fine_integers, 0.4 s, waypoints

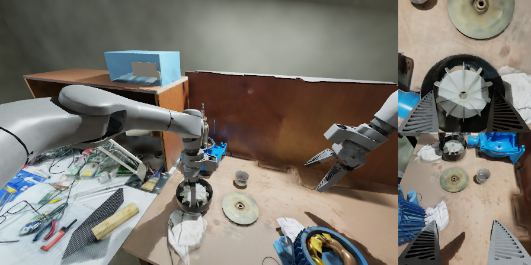R 492 -421 203, 11 40 -91, 96 -27 0, 119. L 546 41 47, 0 0 -100, -100 0 0, 120. Base. Camera 44 22 651, 87 -1 -50, -1 -100 0
49173,-42073,20321,-22577,-17196,-4957,11903,54611,4060,4750,22225,-22195,15,12000,0,0,0

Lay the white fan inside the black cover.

49229,-42021,20274,-22482,-17189,-5032,12000,54632,4118,4085,22174,-22318,40,11727,0,-1,2
